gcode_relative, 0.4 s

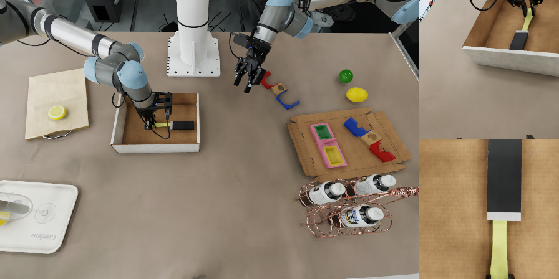R 403 -178 22, -1 0 -100, 100 -2 -1, 22. L 332 181 161, 53 -36 -77, -84 -37 -40, 70. Camera 855 -9 799, -43 7 -90, 6 100 5

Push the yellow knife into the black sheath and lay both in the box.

T1 G91 G1 X1.0 Y-1.8 Z72.0 A0.0 B-0.3 C-0.5 S69.8
T2 G91 G1 X-45.1 Y87.3 Z-7.0 A5.5 B5.4 C19.8 S70.5
